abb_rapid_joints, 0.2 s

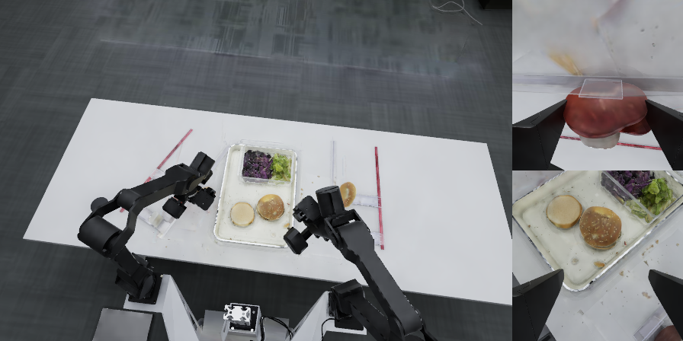R joints 24 55 39 -42 -12 -21, 210 -157 139, 38 40 -83, 74 -67 2, 85. L joints -25 97 52 -35 -19 95, 305 213 42, 28 22 -93, -86 49 -15, 74. Camera -91 -36 999, 46 3 -89, 9 -100 2
T_ROB_R: MoveAbsJ [23.8,55.5,38.8,-41.7,-11.8,-20.7], vmax, fine, tool0;
T_ROB_R: g_MoveTo 84.7;
T_ROB_L: MoveAbsJ [-24.7,96.9,52.4,-35.2,-18.6,95.4], vmax, fine, tool0;
T_ROB_L: g_MoveTo 74.2;

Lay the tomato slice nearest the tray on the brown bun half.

T_ROB_R: g_MoveTo 85.8;
T_ROB_L: MoveAbsJ [-24.7,96.6,52.7,-35.9,-18.6,95.4], vmax, fine, tool0;
T_ROB_L: g_MoveTo 72.6;
